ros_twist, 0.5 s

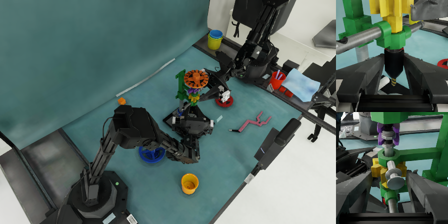R -7 -17 184, 16 97 -17, 99 -17 0, 38. L -10 3 125, 65 -76 3, -76 -65 -1, 22. Camera -332 450 824, 43 -42 -80, -69 -72 0

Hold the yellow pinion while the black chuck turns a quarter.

right_twist: {linear: {x: -0.002, y: -0.001, z: -0.001}, angular: {x: -0.01, y: -0.01, z: -0.10}}
right_gripper: {position: 0.031}
left_twist: {linear: {x: 0.000, y: -0.003, z: 0.000}, angular: {x: 0.01, y: 0.00, z: 0.67}}
left_gripper: {position: 0.007}
